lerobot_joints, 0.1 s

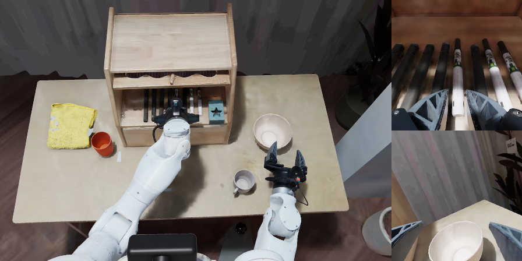R joints -114 -87 113 -115 32 10 5, 437 -385 173, 98 -20 -7, -21 -92 -34, 82. L joints 58 -96 -55 -84 -51 48 62, 591 -18 181, 79 1 -62, 2 -100 0, 21. Camera -39 -46 1272, 45 -3 -89, -2 -100 2
{"right_j1.pos": -113.5, "right_j2.pos": -86.8, "right_j3.pos": 113.2, "right_j4.pos": -114.6, "right_j5.pos": 31.7, "right_j6.pos": 9.6, "right_j7.pos": 5.1, "right_grip.pos": 100, "left_j1.pos": 57.9, "left_j2.pos": -96.2, "left_j3.pos": -55.3, "left_j4.pos": -83.6, "left_j5.pos": -50.8, "left_j6.pos": 48.2, "left_j7.pos": 61.7, "left_grip.pos": 25}

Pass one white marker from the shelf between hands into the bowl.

{"right_j1.pos": -113.5, "right_j2.pos": -86.8, "right_j3.pos": 113.2, "right_j4.pos": -114.6, "right_j5.pos": 31.7, "right_j6.pos": 9.6, "right_j7.pos": 5.1, "right_grip.pos": 96, "left_j1.pos": 57.9, "left_j2.pos": -96.0, "left_j3.pos": -55.2, "left_j4.pos": -83.6, "left_j5.pos": -50.7, "left_j6.pos": 48.1, "left_j7.pos": 61.5, "left_grip.pos": 21}
